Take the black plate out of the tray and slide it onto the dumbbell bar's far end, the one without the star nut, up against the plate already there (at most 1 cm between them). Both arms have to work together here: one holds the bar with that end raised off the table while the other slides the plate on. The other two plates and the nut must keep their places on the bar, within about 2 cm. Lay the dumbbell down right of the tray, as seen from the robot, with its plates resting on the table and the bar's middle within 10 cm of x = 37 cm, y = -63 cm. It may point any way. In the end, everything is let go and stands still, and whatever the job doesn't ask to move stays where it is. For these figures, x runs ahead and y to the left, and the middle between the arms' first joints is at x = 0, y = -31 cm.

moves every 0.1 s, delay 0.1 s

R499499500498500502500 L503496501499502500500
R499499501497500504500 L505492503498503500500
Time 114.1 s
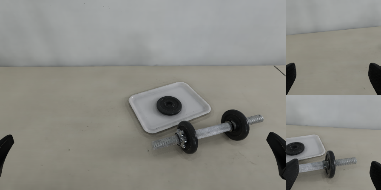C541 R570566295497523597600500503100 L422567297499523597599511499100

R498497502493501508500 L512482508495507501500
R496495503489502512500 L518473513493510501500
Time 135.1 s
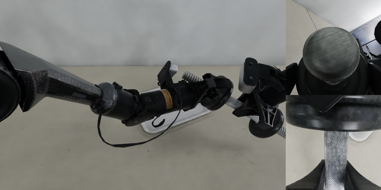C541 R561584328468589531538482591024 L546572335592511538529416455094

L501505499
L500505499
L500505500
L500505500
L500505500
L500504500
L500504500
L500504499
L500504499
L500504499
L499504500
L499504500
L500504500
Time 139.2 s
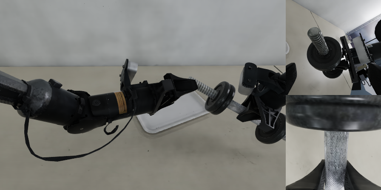C541 R565588327475594524546489588024 L521565325591513539531417454099

R534506515493522494490 L494495494
R535506514492522493490 L498496496
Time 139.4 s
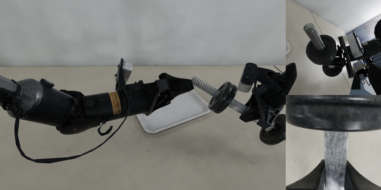C541 R569590328479596521554493584024 L520565324591513539531417454099

R536506514492522492490 L498497496
R536506513492521492490 L499496497
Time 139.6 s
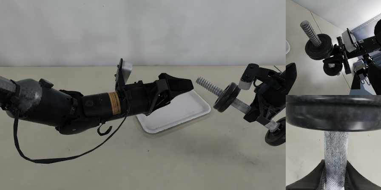C541 R575593330486598516566497575024 L520565324591513538531417454099

R536506512493521492490 L499497497
R535507511493519492490 L499497498
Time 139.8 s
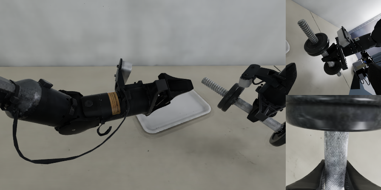C541 R579595331491599511574500567024 L519564324592512538530416454099

R534508509493518491490 L499498498
R529510507494514491490
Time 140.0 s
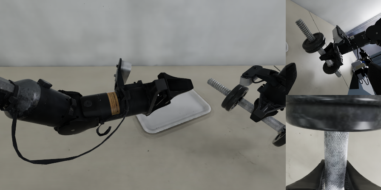C541 R582597333493599508579501561024 L519564324592512538530416454099

R524512505495510492490
R518513502496505493490
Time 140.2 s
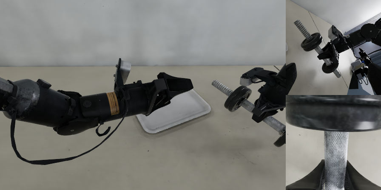C541 R586600334497600503585501553024 L519564323592511538529416454099

R514512500497502493490
R512510500499500494490
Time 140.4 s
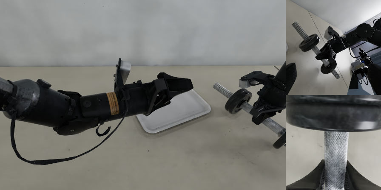C541 R587604334498600500586502550024 L519564323592511538529416454099

R511503501500499494490
R510503501501498494490
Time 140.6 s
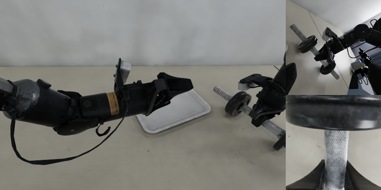C541 R587604334498600500587501550024 L519564323592512538529416454099

R509506500500498494490
R509509499499498494490
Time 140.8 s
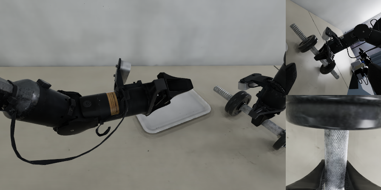C541 R588604334499600501587501550024 L519564323592512538529416454099

R509512498499498494490
R508514498498498494490
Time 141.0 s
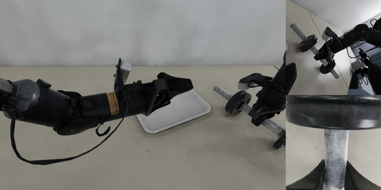C541 R588604335500600501587500550024 L519564323592512538529416454099

R508515497498498495490
R507515495497498495490
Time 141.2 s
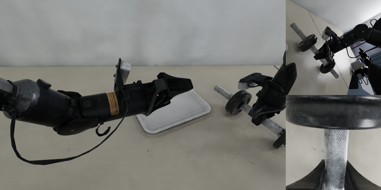C541 R588604335500600502587499550024 L519564323592512538529416454099

R507514494497497495490
R507514494497497496490
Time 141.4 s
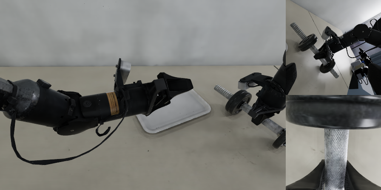C541 R588604336500600502587498549024 L519564323592512538529416454099

R506514494497498496490
R507514494497497495490
R506514494497497496490
R506514494497498496490
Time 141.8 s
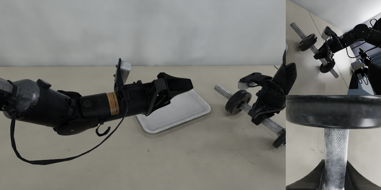C541 R589605336501600503587497550024 L519564323592512538529416454099

R504512493496499498490
R502512492496499499490
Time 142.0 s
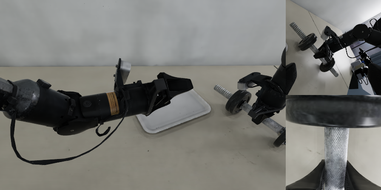C541 R590605337504600504586494551024 L519564323592512538529416454099

R500511491496500500490
R500510491496500500490
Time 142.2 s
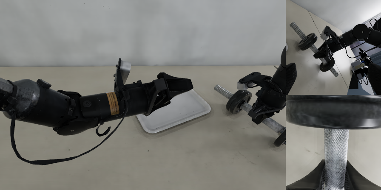C541 R590605337504600504586494551024 L519564323592512538529416454099

R500510492496500500490
R500509492496499500490
R500509492496499500490
R500508493496500500490
R500508493497500501490
R499508493497500501528
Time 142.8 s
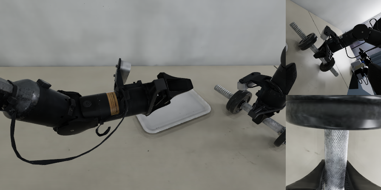C541 R590605337505600504586494551024 L519564323592512538529416454099

R499507493497500500528
R499507493496500501521
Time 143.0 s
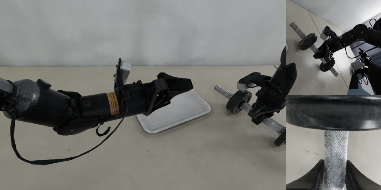C541 R590606337505600505586493551046 L519564323592512538529416454099

R499503492496500501500
R498500494497500501500
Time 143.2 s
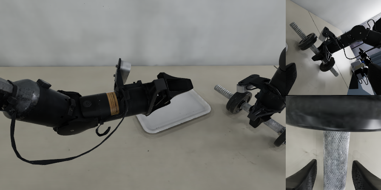C541 R590607337505600504585493552049 L519564323592512538529416454099

R498499496
R499499497
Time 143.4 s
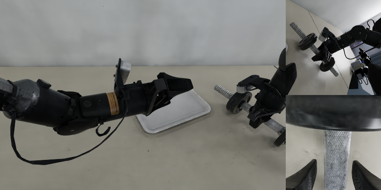C541 R590607336505600503585494552049 L519564323592512538529416454099

R499493498499501501540
R499488499500500500540
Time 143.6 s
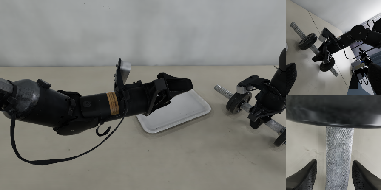C541 R590607335505600501585495552064 L519564323592512538529416454099

R500471501502500500536
R500455504504500500517
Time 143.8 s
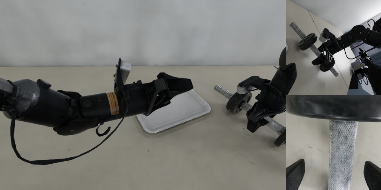C541 R590605335505600500585496552094 L519564323592512538529416454099

R501443504506500499506
R501439503507501499500
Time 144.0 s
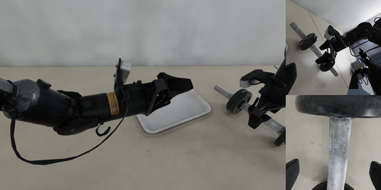C541 R590596335505600503585494552099 L519564323592512538529416454099

R501451502506501499500
R501463502505501499500
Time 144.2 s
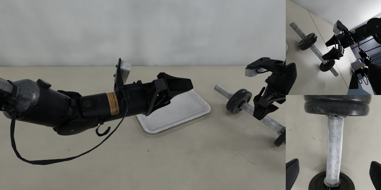C541 R590587336506600507585491552099 L519564323592512538529416454099

R500479502
R501488502
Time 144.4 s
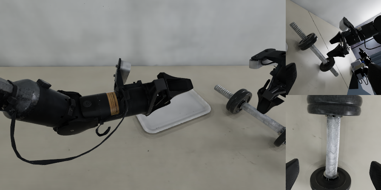C541 R590584336506600508585491552099 L519564323592512538529416454099

R501493502
R501494503
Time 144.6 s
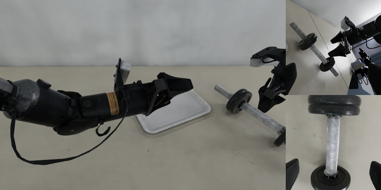C541 R590583336506600507585491552099 L519564323592512538529416454099

R501494503
R501494503
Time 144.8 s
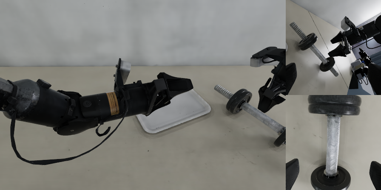C541 R590583336506600508585491552099 L519564323592512538529416454099

R501496502
R501497501
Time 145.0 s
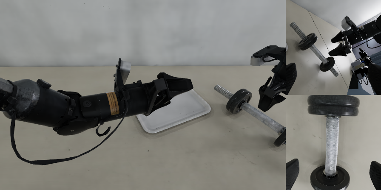C541 R590582336506599508585490552099 L519564323592512538529416454099

hold
hold
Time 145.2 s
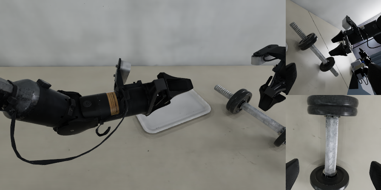C541 R590582336507599509585490551099 L519564323592512538529416454099

hold
hold
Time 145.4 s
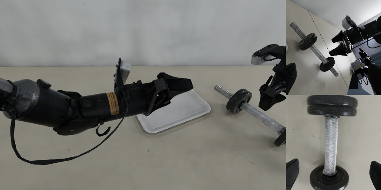C541 R590582336507599509585490551099 L519564323592512538529416454099

hold
hold
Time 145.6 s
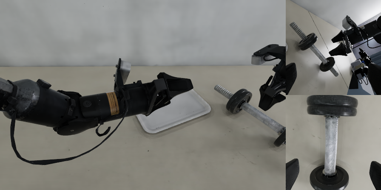C541 R590582336507599509585490551099 L519564323592512538529416454099

hold
hold
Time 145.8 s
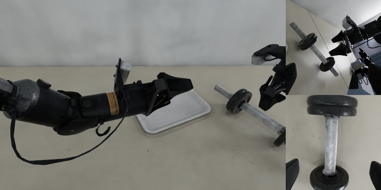C541 R590582336507599509585490551099 L519564323592512538529416454099

hold
hold
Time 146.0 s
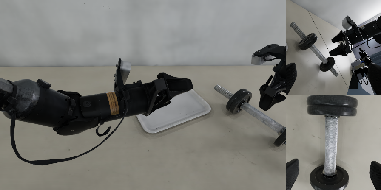C541 R590582336507599509585490551099 L519564323592512538529416454099

hold
hold
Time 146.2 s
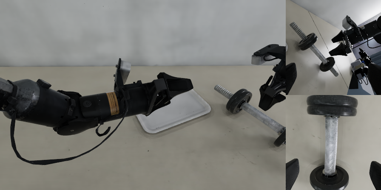C541 R590582336507599509585490551099 L519564323592512538529416454099

hold
hold
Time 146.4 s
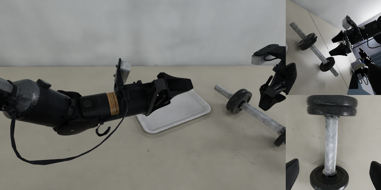C541 R590582336507599509585490551099 L519564323592512538529416454099

done
